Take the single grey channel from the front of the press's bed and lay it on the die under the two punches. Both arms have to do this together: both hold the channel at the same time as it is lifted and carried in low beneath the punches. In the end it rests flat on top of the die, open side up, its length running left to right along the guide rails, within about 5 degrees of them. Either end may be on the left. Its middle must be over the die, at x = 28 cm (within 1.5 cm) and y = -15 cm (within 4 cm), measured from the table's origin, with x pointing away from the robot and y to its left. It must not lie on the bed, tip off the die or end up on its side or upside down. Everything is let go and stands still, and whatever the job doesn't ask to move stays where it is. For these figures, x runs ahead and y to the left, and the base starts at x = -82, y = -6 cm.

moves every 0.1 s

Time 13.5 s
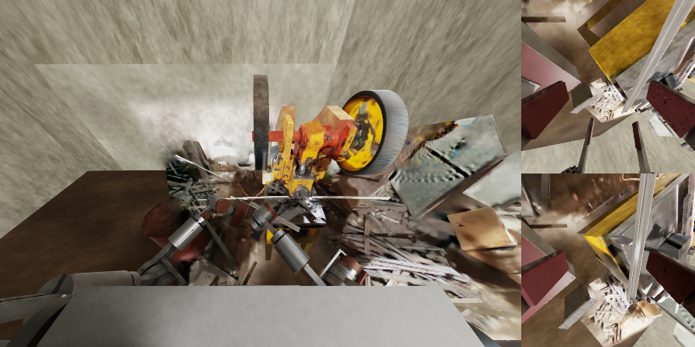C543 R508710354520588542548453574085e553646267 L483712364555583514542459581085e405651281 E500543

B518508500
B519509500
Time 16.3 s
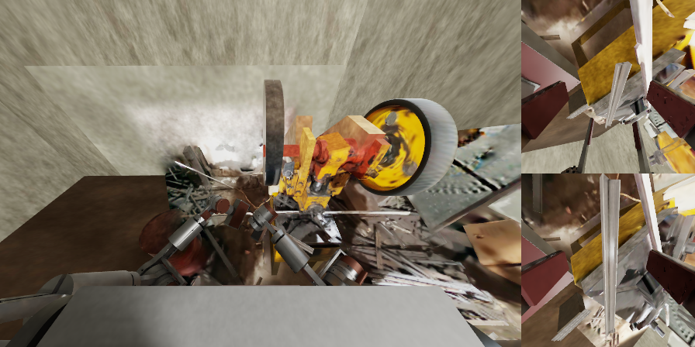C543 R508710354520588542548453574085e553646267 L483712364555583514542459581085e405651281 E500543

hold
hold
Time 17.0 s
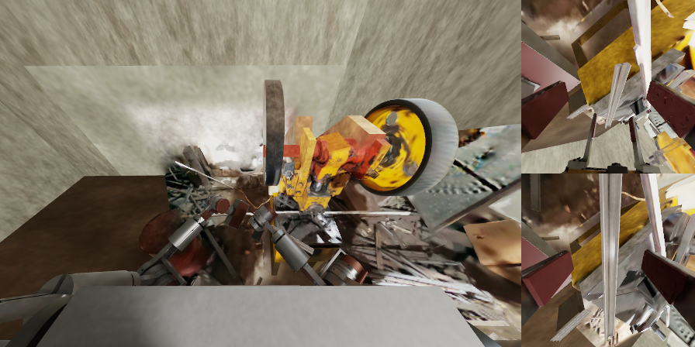C543 R509713355521588542547453575073e554646268 L483712364555583514542459581085e405651281 E500543

R503509505500499500487e510500512
R503510505500499500487e511499514
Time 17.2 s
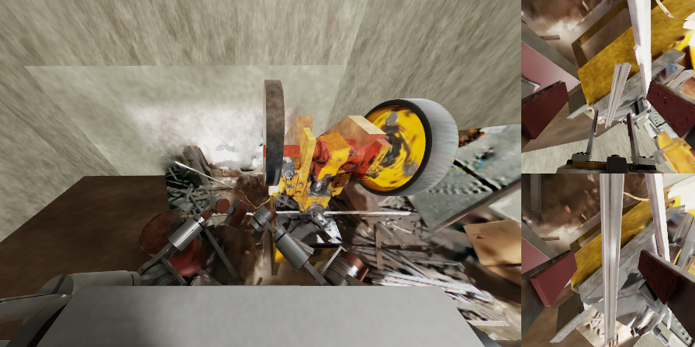C543 R510715356521588542547453575064e556646270 L483712364555583514542459581085e405651281 E500543

R505510506500499499494
R502505504
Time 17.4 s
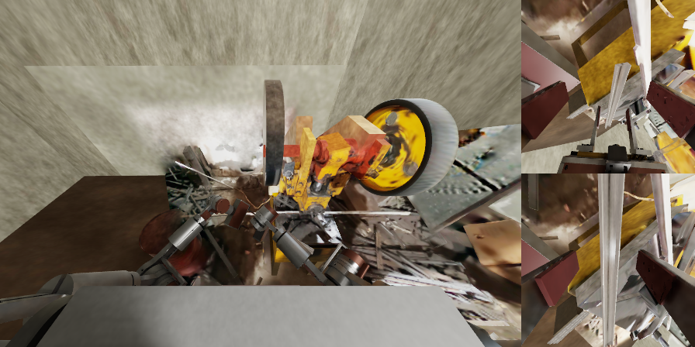C543 R510717357521588542546453575062e557646272 L483712364555583514542459581085e405651281 E500543

R501505503500500500494
R502507504500500500495
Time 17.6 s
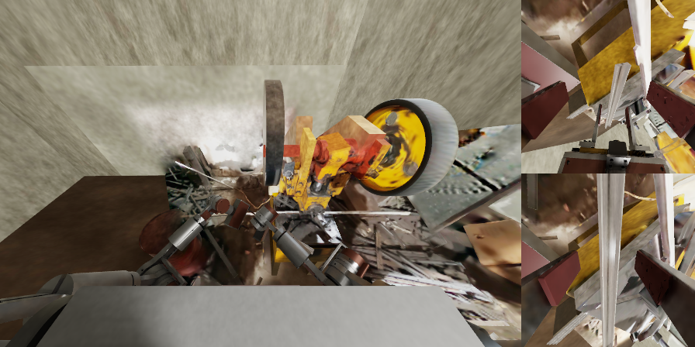C543 R511718358521588542546453575058e557646272 L483712364555583514542459581085e405651281 E500543

R502507504e507498511
R502506504e508498512
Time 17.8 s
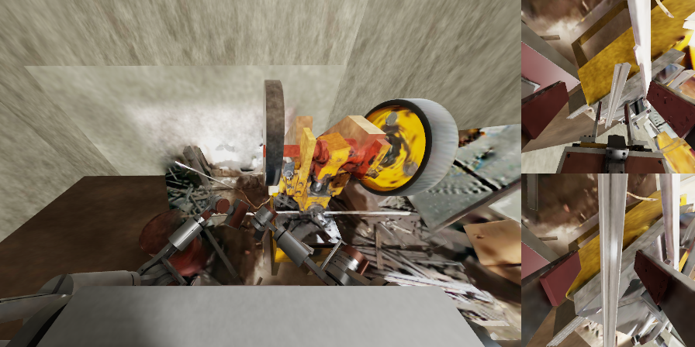C543 R511720358521588542546453575057e558646274 L483712364555583514542459581085e405651281 E500543

R503505504
R502504502
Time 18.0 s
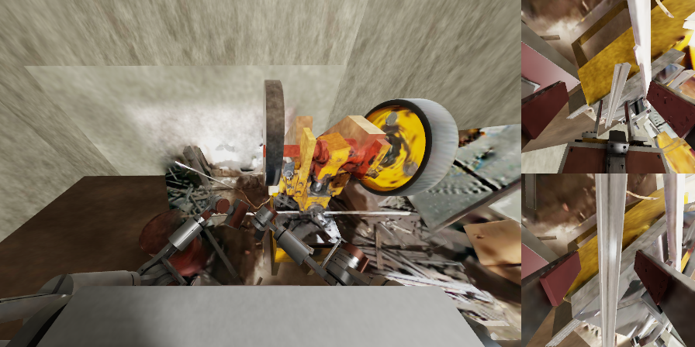C543 R511721359521588542546453575057e559645275 L483712364555583514542459581085e405651281 E500543

R501504502
R501504503
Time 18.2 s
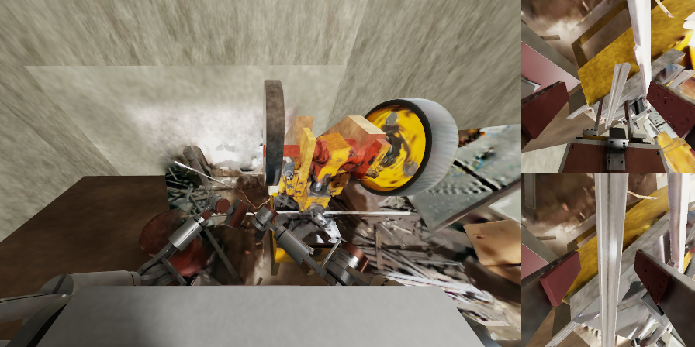C543 R512722360521588542546453575057e559645276 L483712364555583514542459581085e405651281 E500543

R501504503
R501504502e505498508
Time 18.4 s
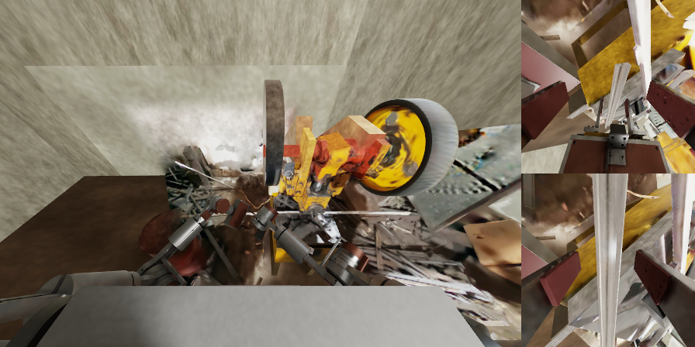C543 R512723360521588542546453575057e559645276 L483712364555583514542459581085e405651281 E500543

R501504501e506498509
R501502503
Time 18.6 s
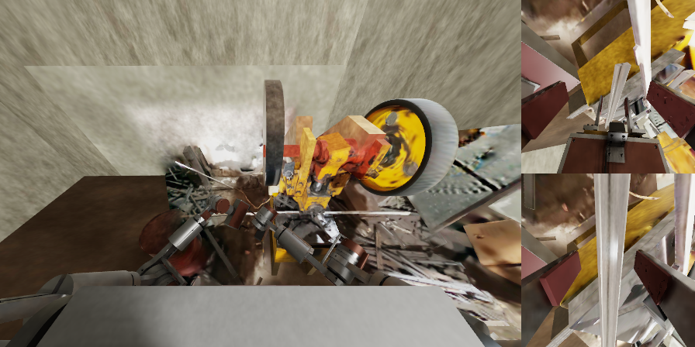C543 R512723360521588542546453575057e560645278 L483712364555583514542459581085e405651281 E500543

R501502502
R501502501
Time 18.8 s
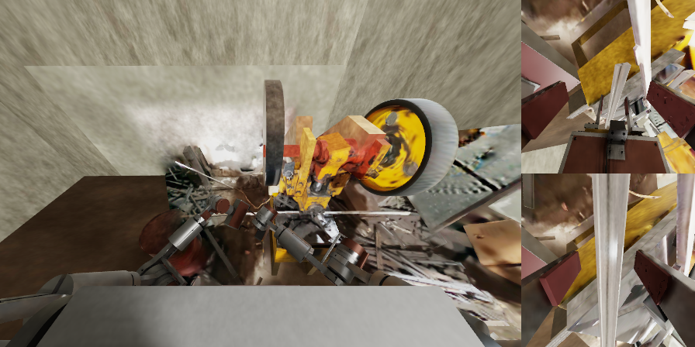C543 R512724361521588542546453575057e560645278 L483712364555583514542459581085e405651281 E500543

R500503501
R500502501
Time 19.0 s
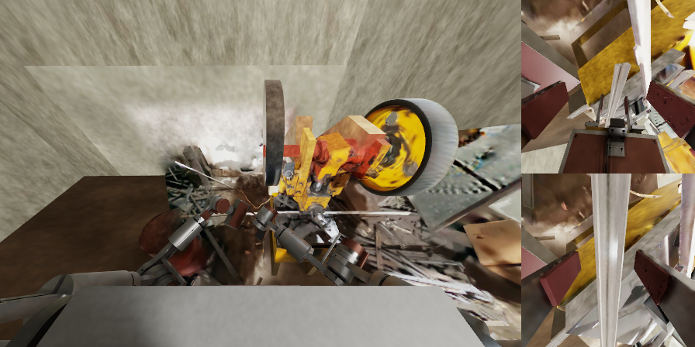C543 R513725361521588542546453575057e560644279 L483712364555583514542459581085e405651281 E500543

R501501501
R501502501e505498507
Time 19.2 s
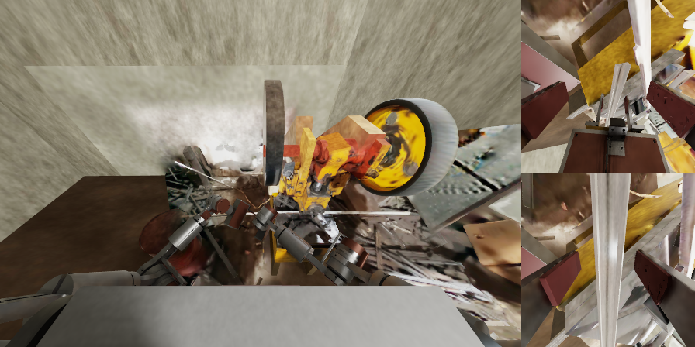C543 R512725361521588542546453575057e560644279 L483712364555583514542459581085e405651281 E500543

R501503502e504498508
R501502503
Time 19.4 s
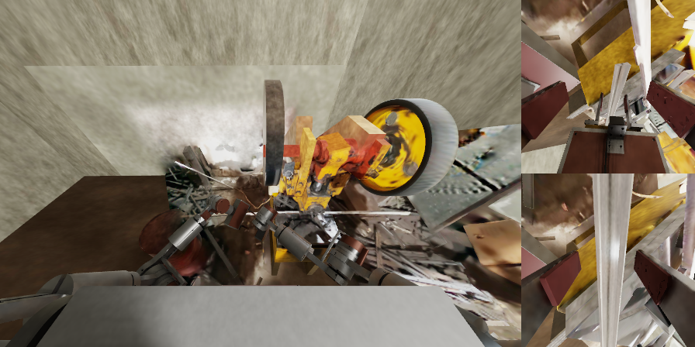C543 R512725361521588542546453575057e561644280 L483712364555583514542459581085e405651281 E500543

R501502501
R501502501
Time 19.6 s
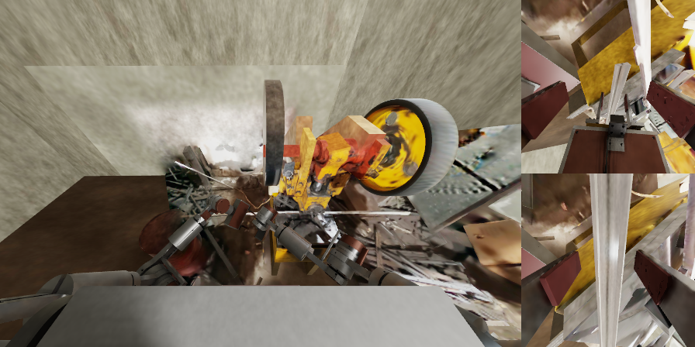C543 R513726362521588542546453575057e561644281 L483712364555583514542459581085e405651281 E500543

R501503501
R500502501
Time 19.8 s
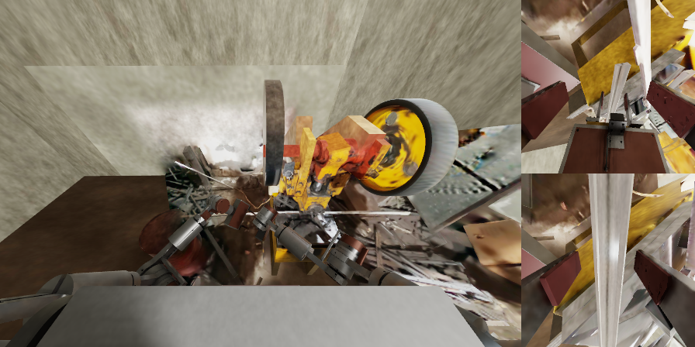C543 R513726362521588542546453575057e561644281 L483712364555583514542459581085e405651281 E500543

hold
Re503499504
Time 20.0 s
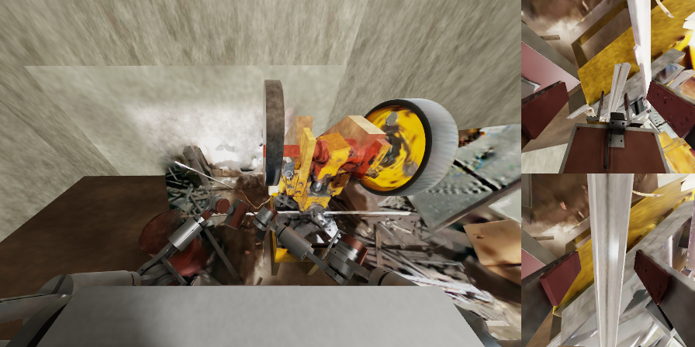C543 R513727362521588542546453575057e561644281 L483712364555583514542459581085e405651281 E500543

Re503499504
hold
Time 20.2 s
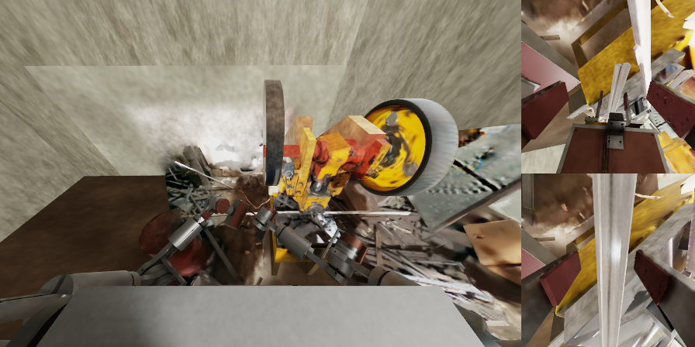C543 R512726362520588542546453575057e561643281 L483712364555583514542459581085e405651281 E500543

hold
hold
hold
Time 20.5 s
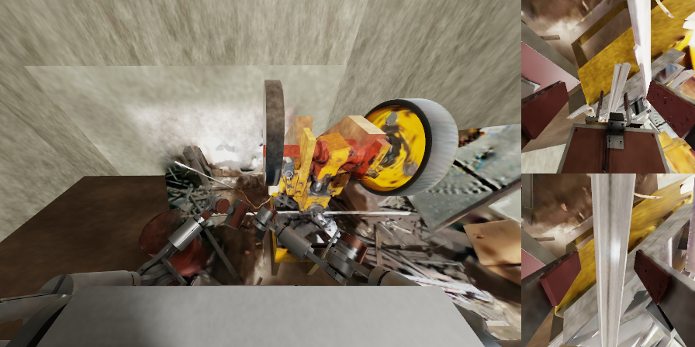C543 R512726362520588543546453575057e561643281 L483712364555583514542459581085e405651281 E500543

R501500500500500500485
R502499501500501500485
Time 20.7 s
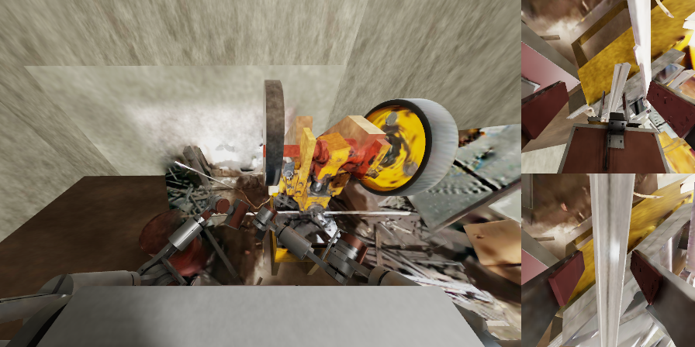C543 R512726362521588543546453575047e561643282 L483712364555583514542459581085e405651281 E500543

R503500501500501500493
R501500500500500500470
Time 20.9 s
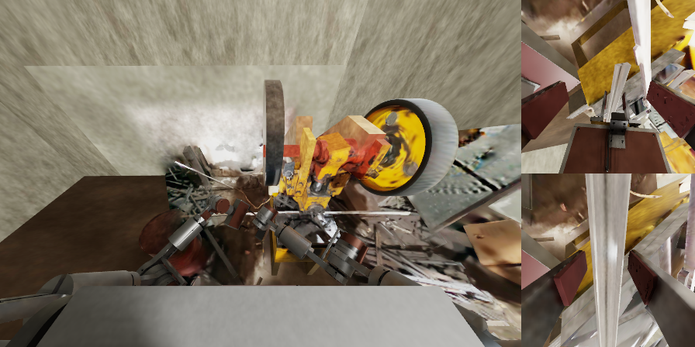C543 R513726362521588543547453575037e561643282 L483712364555583514542459581085e405651281 E500543

R501500500500500500471
R501500500500500500485
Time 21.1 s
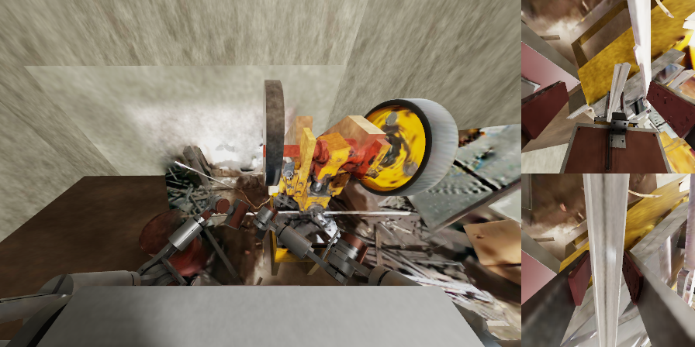C543 R513726363521588543547453575030e562643282 L483712364555583514542459581085e405651281 E500543

R500500500500500500486
R500500500500500500486
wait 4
R499500498500499500490 L501501501499501500490
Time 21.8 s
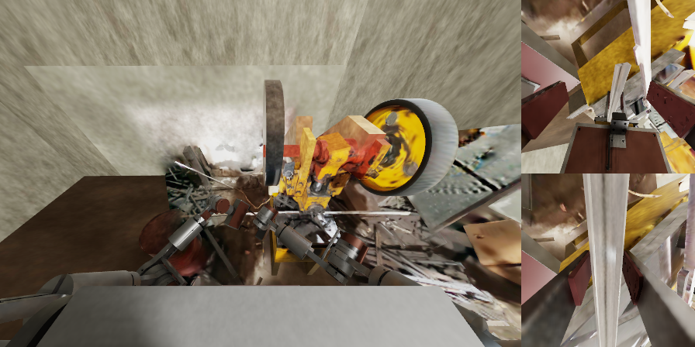C543 R513726363520588543547453575030e562643282 L483712364555583513542459581082e405651281 E500543

R498500496 L502503501500501501490
R497499495500498500490 L503504502500500501486
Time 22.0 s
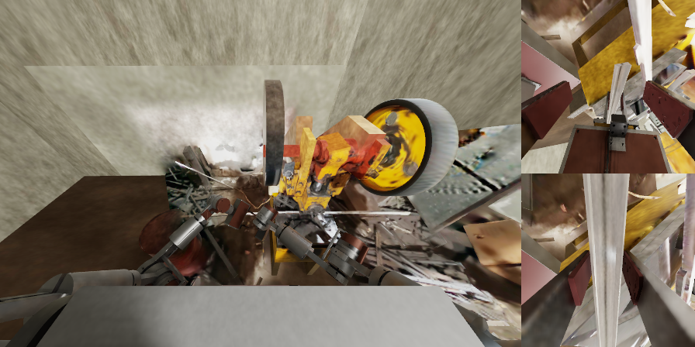C543 R513726362520588543547453575030e562644282 L484712364555583512543460581076e405651282 E500543

R497500494500497500490 L505506502500500500489e495496508
R497500494499497500490 L505507503500501500485e493495509
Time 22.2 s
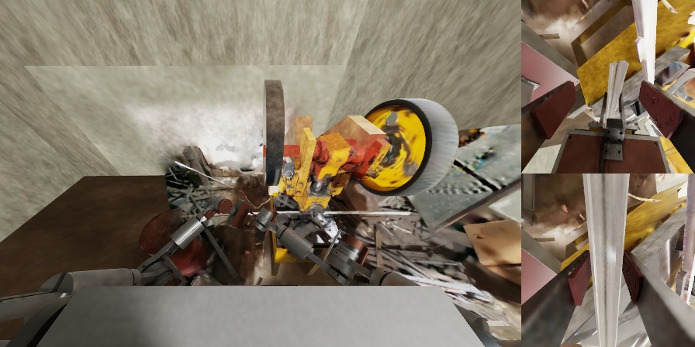C543 R512726361519588544545453576030e563645281 L486714364554583512543460581064e405650283 E500543

R497500494499497500490 L505508503500501500488
R497500495 L506509502500501500494
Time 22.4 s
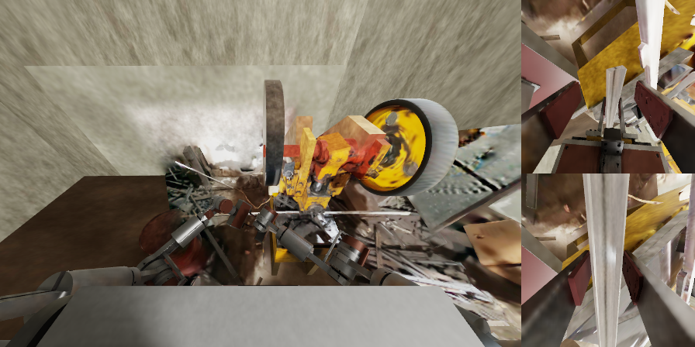C543 R511726360518588543543453577030e563645280 L486716365554583512544460581057e405649285 E500543

R498501496500498500490 L507509502
R498500498e504501502 L506506502
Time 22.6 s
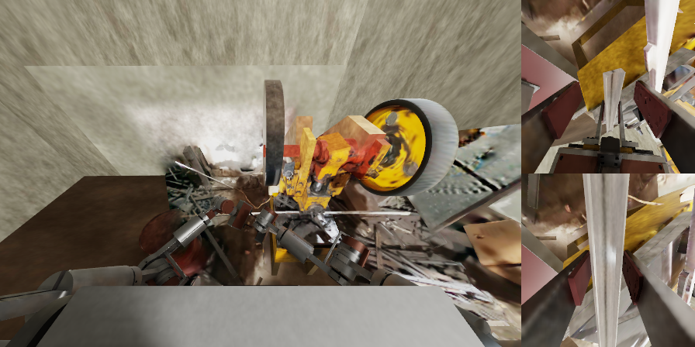C543 R510726359518588543542453578030e564645280 L487718365554583512544460581056e406649285 E500543

L505506502e495496507
L505506501e493495508
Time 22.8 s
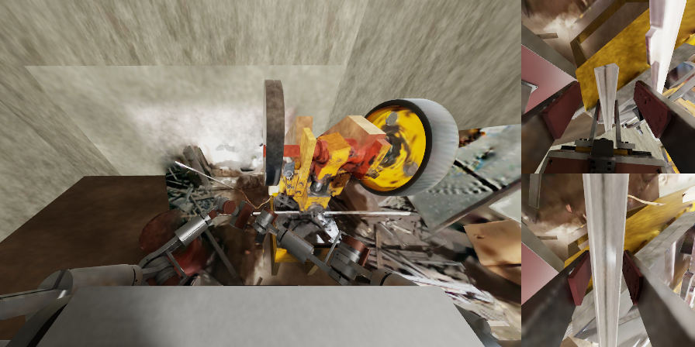C543 R510726358517588543542454578030e564646280 L490719365555583511544460580056e406648287 E500543

L504506502
L503506502
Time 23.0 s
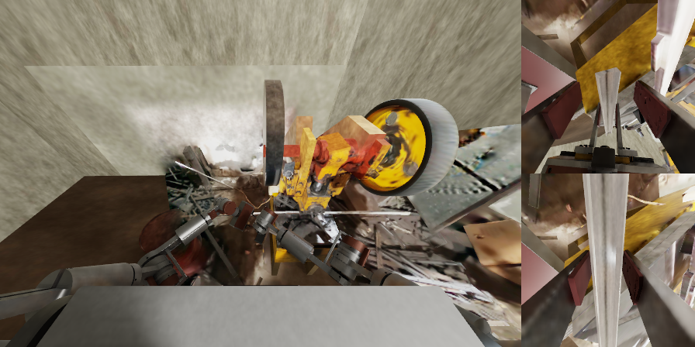C543 R510726358517588543542454578030e564646280 L489721366554583512544460580056e405647288 E500543

L503504501
L503504501
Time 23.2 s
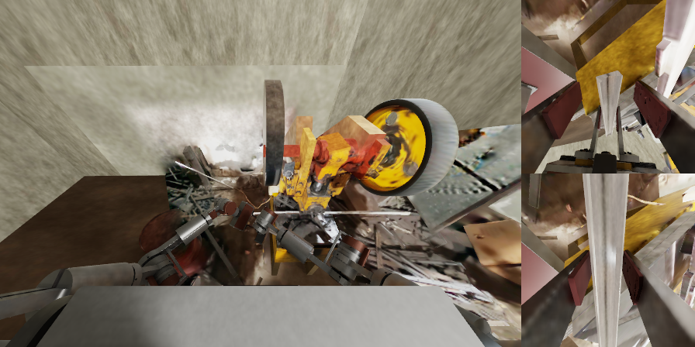C543 R510726358517588543542454578030e564646280 L489722366554583512544460580056e405647288 E500543

L504504501e496497506
L503504501e495496506
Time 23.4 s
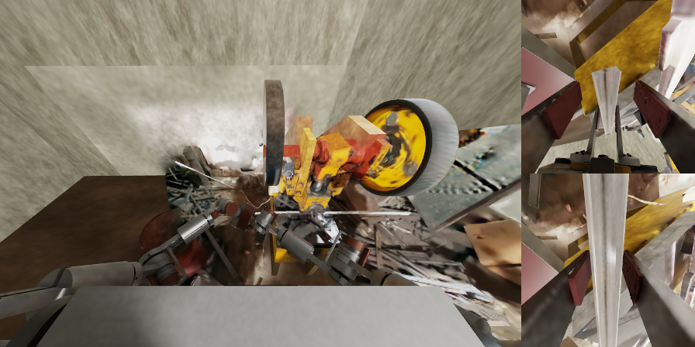C543 R510726358517588543542454578030e564646280 L491722366555583512544460580056e406646289 E500543

L503502500
L502503500
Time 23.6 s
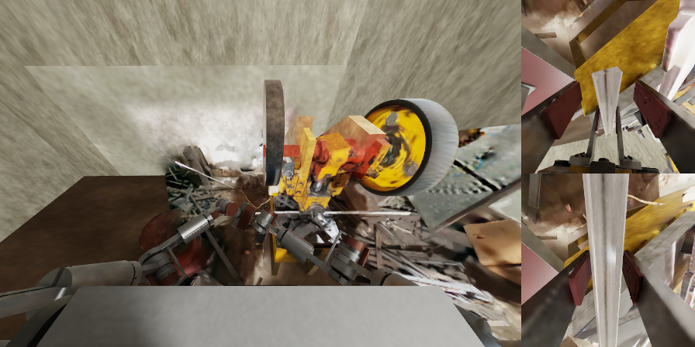C543 R510726358517588543542454578030e564646280 L492723366555583511544460580056e405646290 E500543

L502503501
L502503501
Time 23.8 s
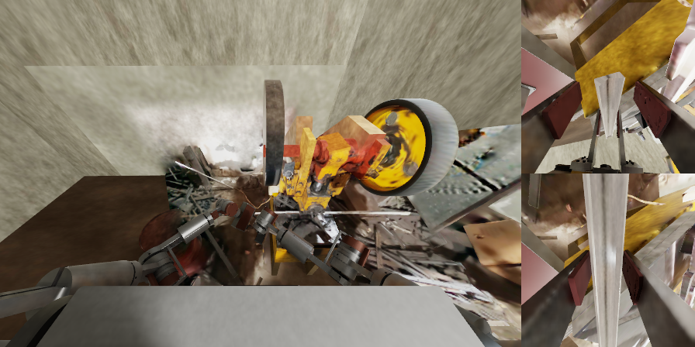C543 R510726358517588543542454578030e564646280 L491724366554583512544460581056e405646290 E500543

L502502500e495497505
L502501500e494496506
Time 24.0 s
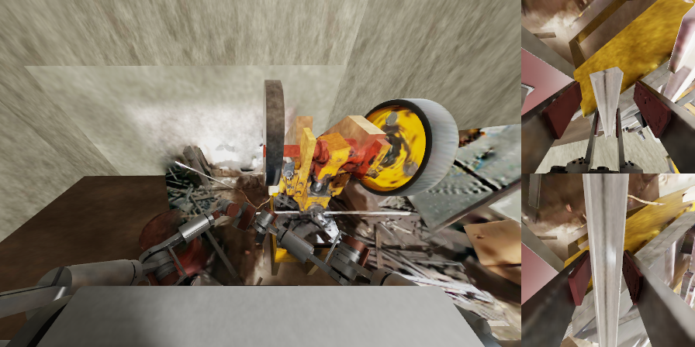C543 R510726358517588543542454578030e564646280 L493724366555583511544460580056e405645291 E500543

L502501501
L500502501
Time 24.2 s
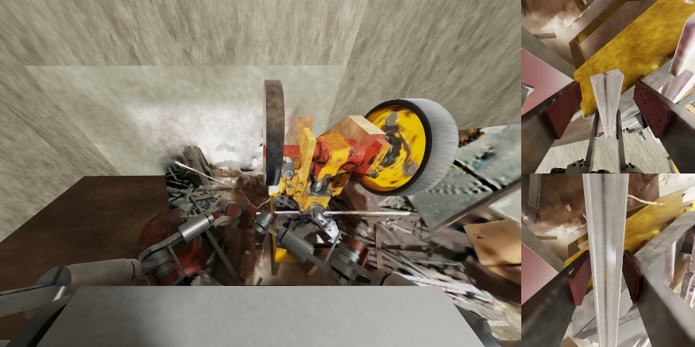C543 R510726358517588543542454578030e564646280 L492724366554583512544460580056e405645292 E500543

L501501501
L501502500
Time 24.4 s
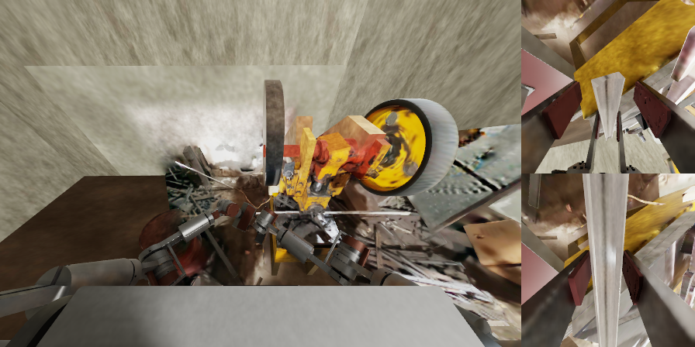C543 R510726358517588543542454578030e564646280 L492725366554583512544460580056e405645292 E500543

L502502500
L502502500e496497505
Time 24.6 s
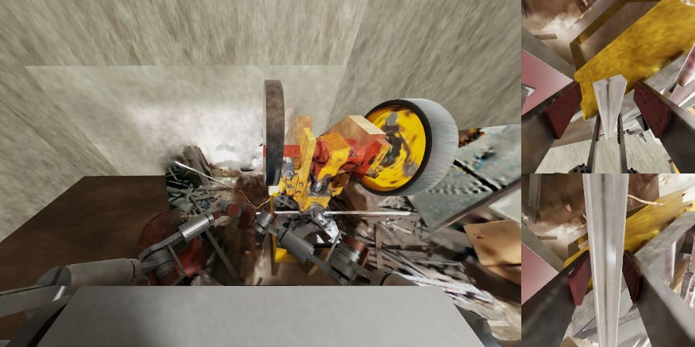C543 R510726358517588543542454578030e564646280 L493725366554583512544460580056e405644292 E500543

L501502500e495496506
L503500501
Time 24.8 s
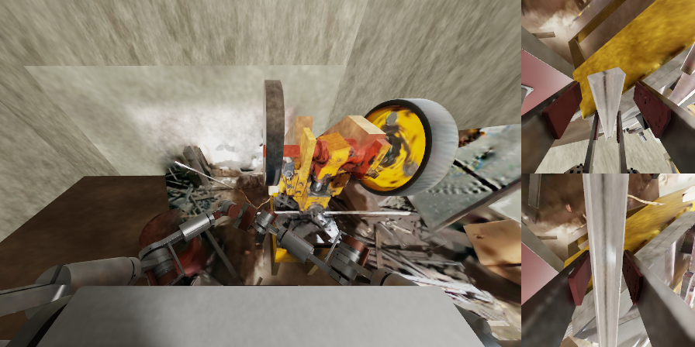C543 R510726358517588543542454578030e564646280 L494725366555583511544460580056e405644293 E500543

L501502501
hold
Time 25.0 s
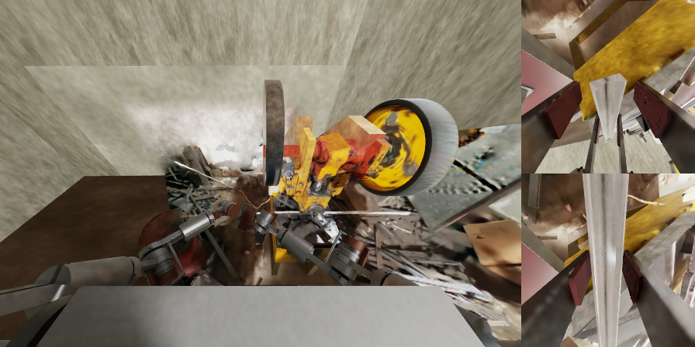C543 R510726358517588543542454578030e564646280 L493726367554583512544460580056e404643294 E500543

hold
hold
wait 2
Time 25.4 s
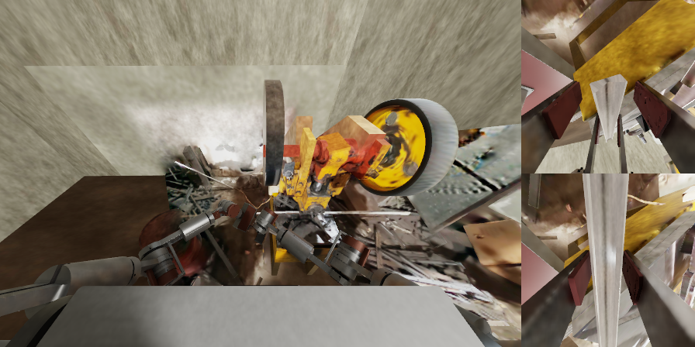C543 R510726358517588543542454578030e564646280 L493726367554583512544460580056e404643294 E500543

L500500500500500500460
L500500500500500500460
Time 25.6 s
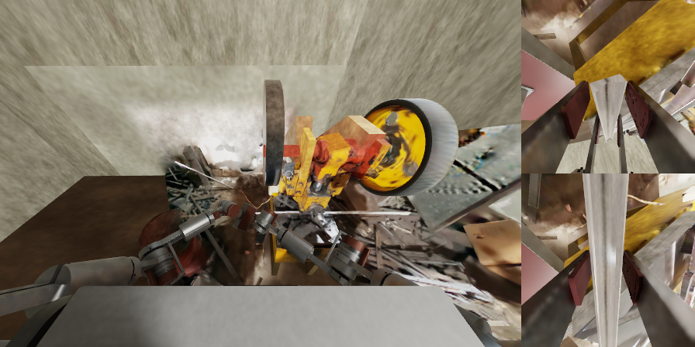C543 R510726358517588543542454578030e564646280 L493726367554583512544460580034e404643294 E500543

L500500500500500500477
L500500500500500500485
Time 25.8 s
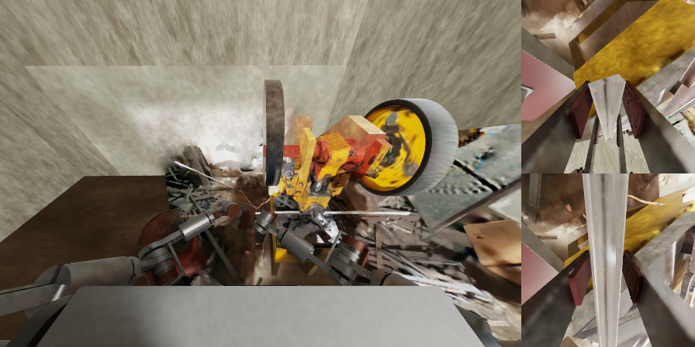C543 R510726358517588543542454578030e564646280 L493726367554583512544460580031e404643294 E500543

L500500500500500500485
L500500500500500500485
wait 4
R500494500 L500493500
R500487500 L500487500
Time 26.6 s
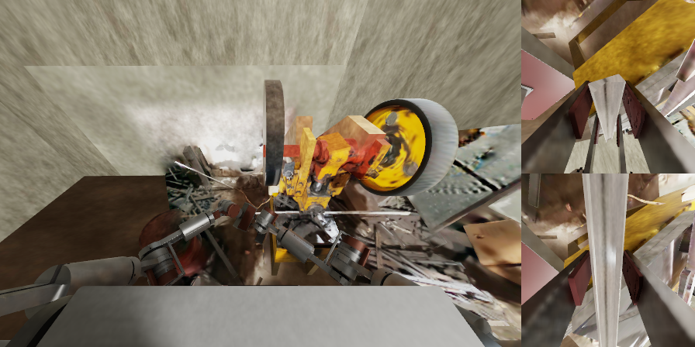C543 R511726358518588543542454578030e564646280 L493725367554583512544460580031e404643294 E500543

R501482500 L501482501
R501479501 L501479502
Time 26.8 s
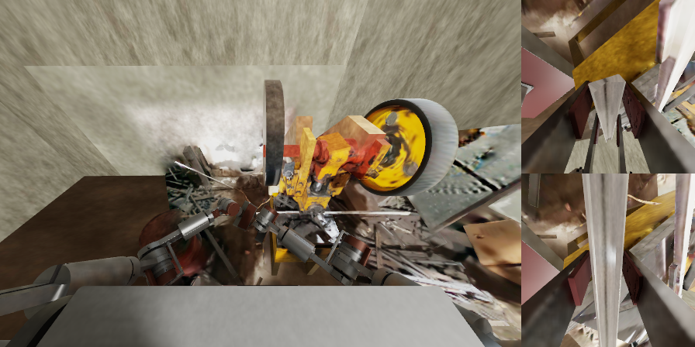C543 R511721358518588543542453578030e566646281 L494721367555583511544460580031e403643294 E500543

R501478502 L501478502
R500478502 L500479502
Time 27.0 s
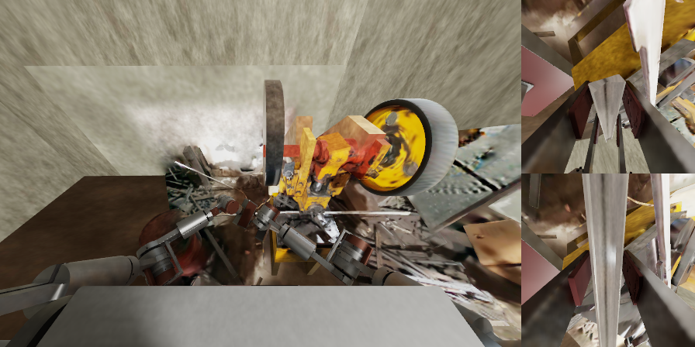C543 R511716359518588543542453578030e566645282 L494716367555583512544460581031e402643294 E500543

R498481503500499499490 L497481502500499499490e489497504
R496483505500497499490 L495483502500497499490e487498503
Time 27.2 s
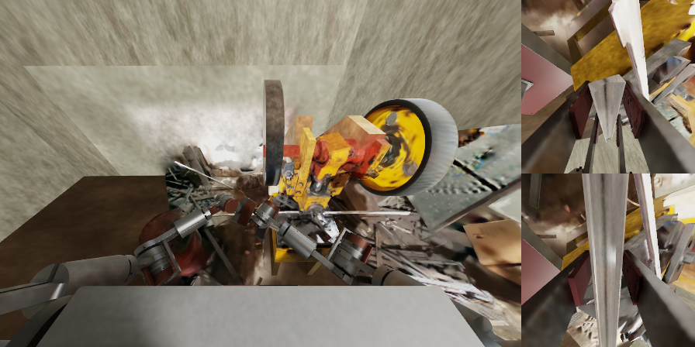C543 R511712359518588544540453578030e566645283 L493712368555583512542460581031e400642295 E500543

R497490503 L496491502
R499497501e503498505 L499497501
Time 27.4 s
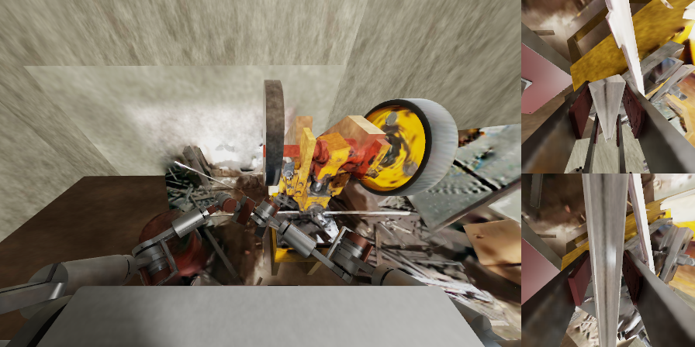C543 R510711360518588544539453579030e566644284 L492711368555583513541460582030e399642295 E500543

Re503498504
hold
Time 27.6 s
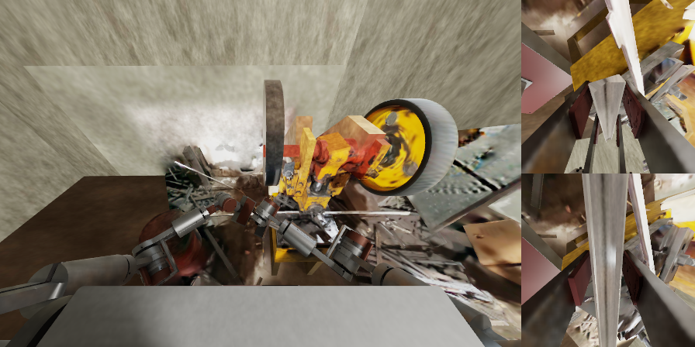C543 R510711360517588543539453579030e567644285 L492711368555583513541460582030e399642295 E500543

hold
hold
R499500503500496500490 L498500500500496500490
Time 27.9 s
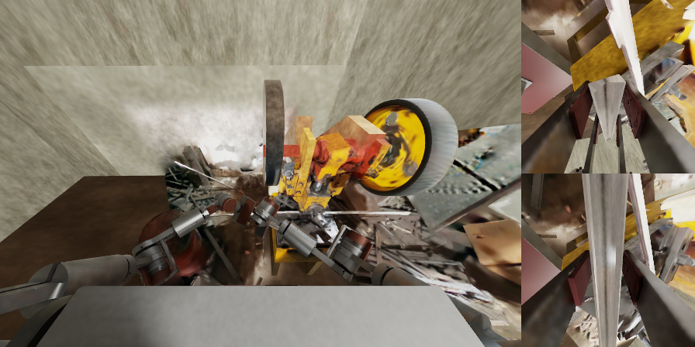C543 R510710360517588544539453579030e567644285 L492710368555583513540460582030e398642295 E500543

R498499507500491500490 L496500501500492500490
R499500509500489500490 L495500502500490500490
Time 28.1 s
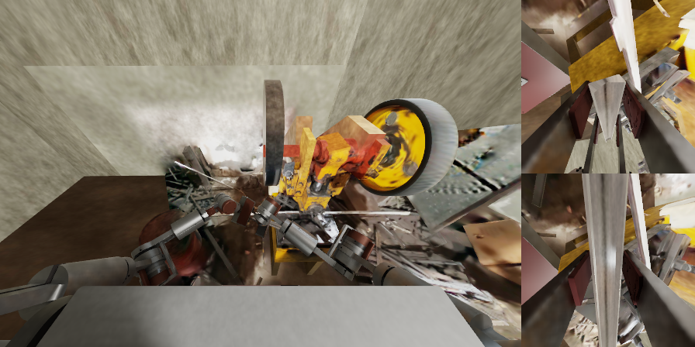C543 R510710361514588545533453582030e569644285 L492710368553583517535460585030e398644293 E500543

R498500509500490500490 L495499502500490501490
R502499511500488500490 L499499501500488501490
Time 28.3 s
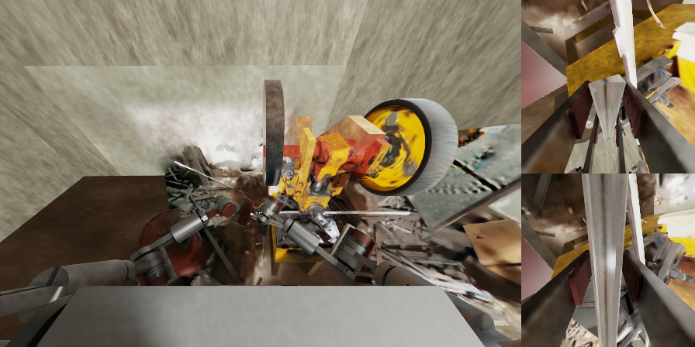C543 R509710363510588546527453584030e572644286 L490710369551583521528461588030e398646290 E500543

R505499513500486500490 L503499502501486500490
R505500509500490500490 L503500501501491500490
